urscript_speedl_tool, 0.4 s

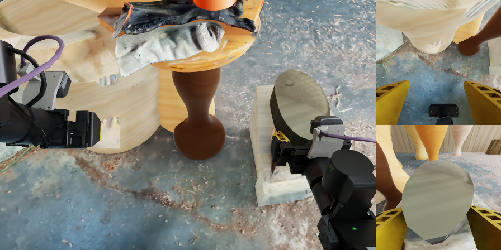R 224 505 321, 0 23 97, 100 0 0, 92. L -257 398 281, 3 87 49, 100 0 -4, 93. Camera 721, -5 81 58, 100 7 0

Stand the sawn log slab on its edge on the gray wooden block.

speedl(in_tool([-0.002, -0.043, 0.000, 0.09, 0.00, -0.01]), a=5) # right
rq_move(115) # right
speedl(in_tool([0.000, 0.000, 0.000, 0.00, 0.00, 0.00]), a=5) # left
rq_move(0) # left
